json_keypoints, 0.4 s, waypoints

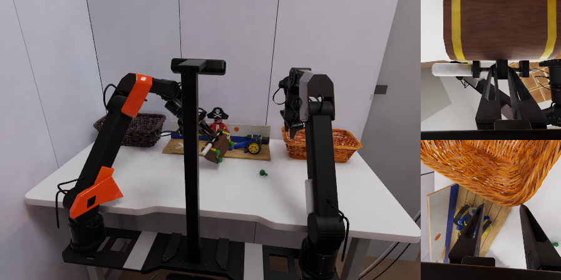R 438 -289 122, 35 -5 -93, -90 -30 -32, 41. L 345 7 134, -11 -80 -60, 79 -43 43, 12. Camera -556 -117 520, 90 13 -41, 14 -99 1
{"right": {"points": [395.8, -282.6, 234.6, 465.2, -279.8, 132.2, 410.6, -298.1, 112.7]}, "left": {"points": [357.4, 102.7, 205.3, 357.2, 0.3, 140.7, 331.9, 14.0, 126.9]}}

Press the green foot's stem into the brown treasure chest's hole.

{"right": {"points": [373.3, -233.8, 225.3, 424.8, -242.6, 112.9, 364.9, -232.4, 101.7]}, "left": {"points": [357.5, 102.8, 205.3, 352.6, 2.9, 138.3, 336.7, 11.5, 129.6]}}
